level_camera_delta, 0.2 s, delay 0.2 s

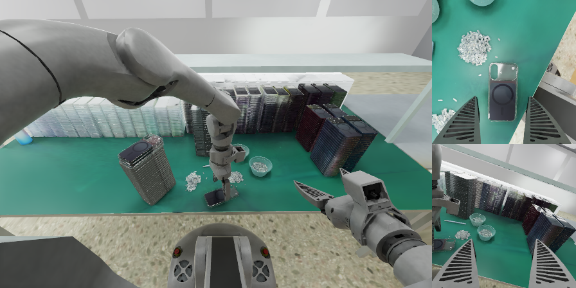R 298 396 331, 3 40 92, 95 -30 10, 119. L 21 631 471, 0 100 -1, 43 -1 -90, 100. Base. Camera 688, 0 63 78, 100 0 0

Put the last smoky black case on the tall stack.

R500500500 L505507502501501500501 B500500500
